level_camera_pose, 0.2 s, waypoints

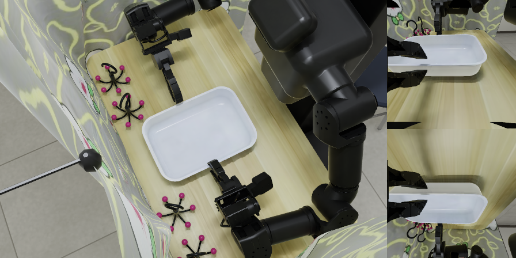R -55 1224 581, 33 65 -69, 28 -76 -58, 29. L 65 1227 336, -33 64 69, 28 76 -58, 29. Camera 1316, 0 93 36, 100 0 0
R486806395533565431528424442029 L516807334467564569528576442029

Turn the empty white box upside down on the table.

R488808393533564430527423442020 L515809337466564569528577442020
